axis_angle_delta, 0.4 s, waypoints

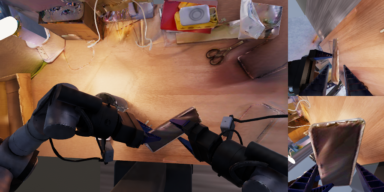R 244 -180 165, 37 66 -65, -69 -27 -67, 78. L 227 -117 184, -30 -66 -69, 49 51 -71, 32. Camera 302 -195 849, 6 17 -98, 2 -99 -17

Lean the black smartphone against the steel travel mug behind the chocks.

right rotation: -0.64 0.71 -0.30 0.1; gripper: 6.3
left position: -0.2 -0.5 -0.6; rotation: -0.08 -0.15 -0.99 0.2; gripper: 0.0
